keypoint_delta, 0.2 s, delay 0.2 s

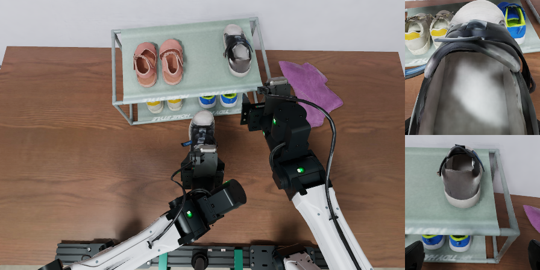R 156 568 273, -12 43 90, 99 -1 14, 84. L 5 665 133, -3 55 84, 100 5 0, 64. Camera 848, 1 96 28, 100 -1 0

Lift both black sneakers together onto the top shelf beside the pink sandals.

R563492450496523487508525488 L562449579469495510483494494
